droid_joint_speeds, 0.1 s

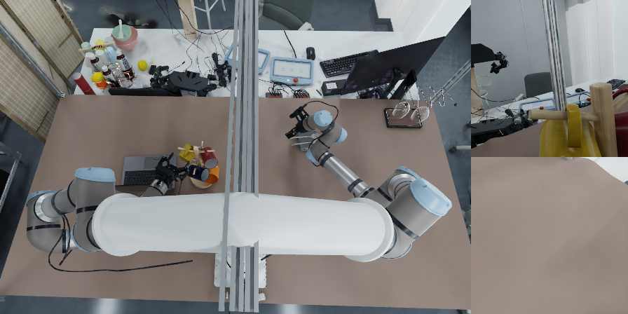R joints 56 -57 70 -41 124 18, 690 -282 118, 27 36 -89, 71 -70 -6, 88. L joints -15 -86 -111 -176 -41 -24, 443 297 272, 89 -41 -22, -44 -89 -12, 88. Camera -171 -4 1634, 41 2 -91, 2 -100 -1

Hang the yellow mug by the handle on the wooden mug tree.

[0.00, 0.00, 0.00, 0.00, 0.00, 0.00, 0.00, 0.44, 0.34, -0.23, -0.27, 0.42, 0.19, 0.00]
